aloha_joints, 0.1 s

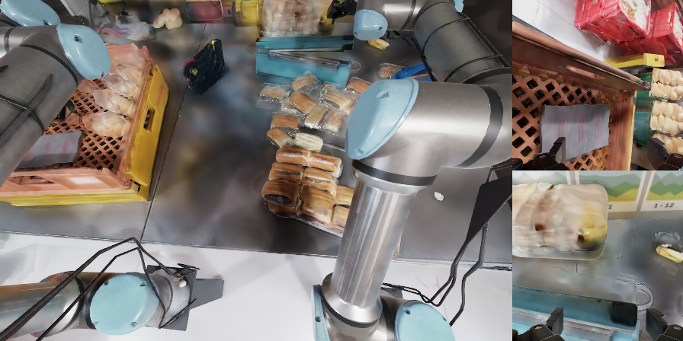R joints 86 -48 56 -133 -89 -182, 917 -224 265, 57 -1 -82, -2 -100 0, 87. L joints 94 -94 101 -84 -46 -18, 392 650 330, -21 68 -70, -19 67 72, 87. Camera 72 -3 757, 43 8 -90, 9 -99 -5
[1.633, -1.634, 1.770, -1.466, -0.802, -0.321, 0.99, 1.508, -0.833, 0.980, -2.326, -1.545, -3.171, 1.00]

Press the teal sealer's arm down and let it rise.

done
